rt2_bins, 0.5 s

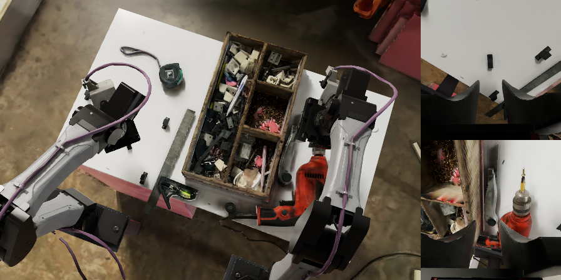R 358 -201 103, 11 25 -96, 10 -97 -23, 39. L 211 219 77, 24 21 -95, 67 -75 0, 38. Camera 55 -72 1112, 22 8 -97, 35 -94 0

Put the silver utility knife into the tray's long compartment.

0 130 130 125 129 129 128 142 127 127 124 128 130 131 145
